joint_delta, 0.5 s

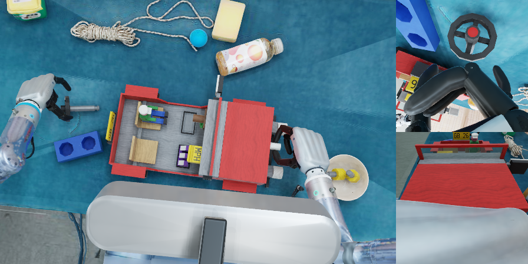R joints 52 -74 -5 -115 -35 72 -5, 376 -162 120, 2 86 -50, 100 -3 0, 16, tips -28 100 106, -50 114 131, -53 87 95, -55 85 65, -70 83 53. L joints -46 -63 -7 -87 10 29 21, 430 364 80, 0 -68 -73, 92 28 -26, 77, tips 28 87 131, 44 148 141, 38 76 82, 48 74 63, 62 70 51. Camera 222 6 1112, 17 2 -99, 12 -99 0

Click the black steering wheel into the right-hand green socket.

R500500500500500500500484t500500500i500500500 L522476491563514452487506t500501499i500500500
